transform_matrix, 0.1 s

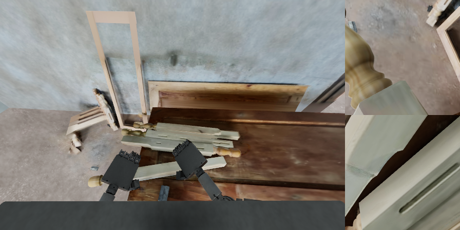R 319 -93 173, 19 -38 -90, -95 15 -26, 96, tips -104 -26 157, -161 -128 149, -139 -150 151, -52 -80 42, -35 -101 42. L 264 256 171, 10 41 -91, 89 37 26, 97, tips -107 34 154, -154 138 146, -131 159 147, -47 84 40, -29 103 41. Base. Camera 38 -1 885, 69 0 -72, 0 -100 0
right matrix: -0.233 -0.953 0.192 0.319 -0.913 0.147 -0.380 -0.093 0.334 -0.264 -0.905 0.173; gripper: 0.096; thumb: -0.104 -0.026 0.157; index: -0.161 -0.128 0.149; middle: -0.139 -0.150 0.151; ring: -0.052 -0.080 0.042; little: -0.035 -0.101 0.042
left matrix: -0.440 0.893 0.096 0.264 0.835 0.367 0.410 0.256 0.330 0.260 -0.907 0.171; gripper: 0.097; thumb: -0.107 0.034 0.154; index: -0.154 0.138 0.146; middle: -0.131 0.159 0.147; ring: -0.047 0.084 0.040; little: -0.029 0.103 0.041
base: 0.000 0.000 0.000

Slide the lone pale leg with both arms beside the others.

right matrix: -0.233 -0.953 0.193 0.319 -0.913 0.147 -0.380 -0.093 0.334 -0.265 -0.905 0.159; gripper: 0.095; index: -0.160 -0.127 0.149; ring: -0.052 -0.080 0.041
left matrix: -0.440 0.893 0.096 0.264 0.835 0.367 0.410 0.256 0.330 0.260 -0.907 0.157; gripper: 0.095
